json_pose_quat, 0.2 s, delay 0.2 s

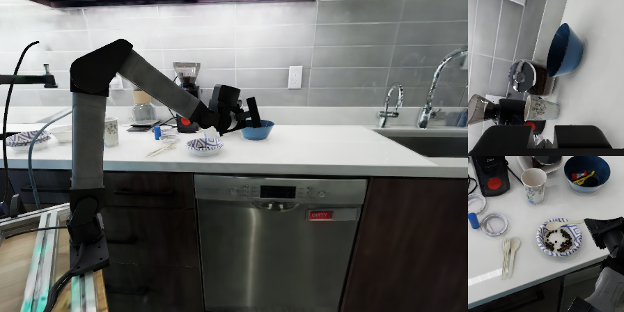R 460 142 121, 68 71 -20, 8 -34 -94, 1. Camera 52 -554 300, 51 78 -35, 83 -55 -1
{"arm": {"position": [0.460, 0.142, 0.121], "rotation": [0.548, -0.753, 0.179, -0.318], "gripper": 0.001}}

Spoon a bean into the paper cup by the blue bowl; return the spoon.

{"arm": {"position": [0.460, 0.128, 0.082], "rotation": [0.571, -0.733, 0.194, -0.313], "gripper": 0.000}}
